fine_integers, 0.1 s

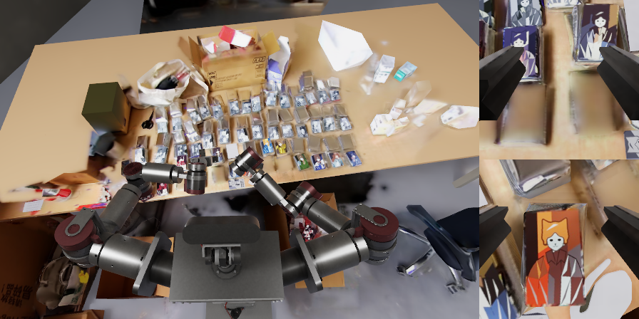R 502 -87 63, 54 -18 -82, -32 -95 0, 71. L 486 138 131, 56 6 -82, 10 -99 0, 57. Camera -142 -46 1216, 50 1 -87, -1 -100 -2
50245,-8742,6285,28710,-4715,9059,7066,48648,13763,13123,-29696,-1528,-9208,5715

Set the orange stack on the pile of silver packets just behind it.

49880,-8719,5153,28714,-4700,9081,7236,48640,13738,13122,-29700,-1514,-9208,5821
